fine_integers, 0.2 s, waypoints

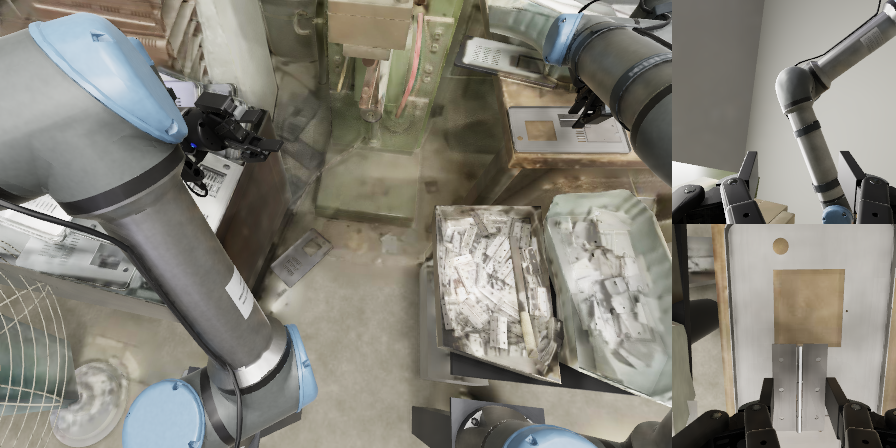R 700 -453 64, 0 1 -100, 100 6 0, 37. L 415 169 317, -29 -88 38, -12 -36 -93, 57. Camera 72 -2 761, 41 10 -91, 11 -99 -6
69974,-45252,6404,-21449,-22871,-101,3730,41528,16872,31705,-2525,-15977,23768,5661

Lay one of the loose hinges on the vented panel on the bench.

71181,-45875,5581,-21481,-22863,-116,43,41528,16872,31706,-2507,-15995,23757,5645
